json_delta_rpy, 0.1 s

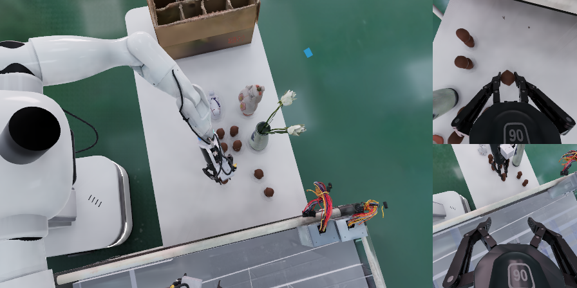R 342 -353 339, 27 44 -85, 94 -32 13, 95. L 460 -45 62, 18 -47 -86, -94 -35 0, 36. Camera 404 -215 1333, 4 24 -97, 99 -15 0

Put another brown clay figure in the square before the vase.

{"right": {"grip": 0.96}, "left": {"position": {"x": -3.0, "y": 4.2, "z": 1.8}, "grip": 0.00}}
